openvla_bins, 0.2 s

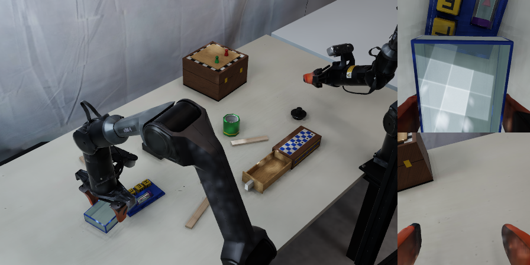R 361 -173 1425, -56 -9 83, 82 -19 54, 71. L -210 178 1090, 2 78 63, 83 34 -44, 68. Camera 870, 0 -78 -63

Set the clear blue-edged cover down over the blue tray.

128 128 128 128 128 128 182 143 115 139 128 140 136 157
